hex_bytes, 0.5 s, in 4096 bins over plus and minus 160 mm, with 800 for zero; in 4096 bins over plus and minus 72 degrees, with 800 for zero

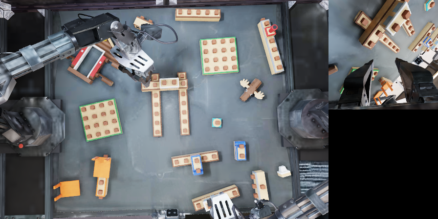R 151 736 -256, -2 100 -1, -29 0 96, 62. L -77 733 135, 27 85 -45, 70 -49 -51, 43. Camera 856, -1 100 7, 100 1 0

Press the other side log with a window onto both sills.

7F47F58987FF8007F507A7D57557D170A85DBB6510
